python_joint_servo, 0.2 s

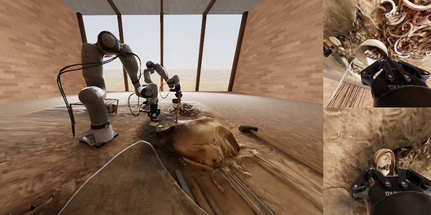R joints 40 6 13 -149 -3 155 88, 263 -31 66, 0 0 -100, 53 85 0, 61. L joints -46 -32 60 -157 7 150 41, 439 393 196, 26 -36 -90, 56 81 -16, 9. Camera 628 -797 426, -33 90 -27, 94 35 0
right.servo_j([0.690, 0.113, 0.235, -2.596, -0.047, 2.702, 1.543])
right.gripper.move(0.061)
left.servo_j([-0.805, -0.552, 1.052, -2.739, 0.118, 2.623, 0.712])
left.gripper.move(0.009)

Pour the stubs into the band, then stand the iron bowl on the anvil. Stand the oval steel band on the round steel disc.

right.servo_j([0.696, 0.133, 0.234, -2.574, -0.058, 2.701, 1.576])
right.gripper.move(0.022)
left.servo_j([-0.831, -0.544, 1.062, -2.736, 0.111, 2.629, 0.720])
left.gripper.move(0.000)
